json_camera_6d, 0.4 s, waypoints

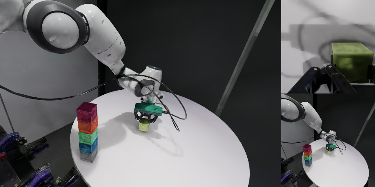R 20 180 835, -13 88 45, -98 -18 7, 49. Camera 573, 13 -88 -46
{"arm": {"position": [0.020, 0.180, 0.835], "rotation": [-0.146, 0.436, -0.888, -0.981, -0.181, 0.073], "gripper": 0.049}}

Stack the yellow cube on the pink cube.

{"arm": {"position": [0.015, 0.091, 0.765], "rotation": [-0.144, 0.442, -0.886, -0.981, -0.183, 0.068], "gripper": 0.009}}
